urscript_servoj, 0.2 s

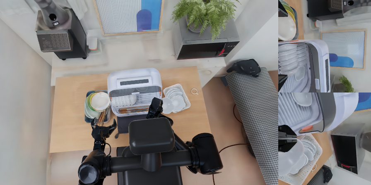R joints 13 -11 38 -126 -35 31 -87, 340 -123 189, 68 -47 -56, -50 -86 10, 4. L joints 71 12 7 -151 10 4 -2, 257 229 279, 95 -16 -26, -16 -99 -1, 107. Camera 44 30 1294, 32 -2 -95, -9 -100 -2
servoj([0.2351, -0.1944, 0.6686, -2.2074, -0.6135, 0.5425, -1.5229]) # right
rq_move(246) # right
servoj([1.2351, 0.2122, 0.1298, -2.6268, 0.1747, 0.0712, -0.0426]) # left
rq_move(0) # left

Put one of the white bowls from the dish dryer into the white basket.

servoj([0.2684, -0.2016, 0.5369, -2.1753, -0.5572, 0.4116, -1.4708]) # right
rq_move(255) # right
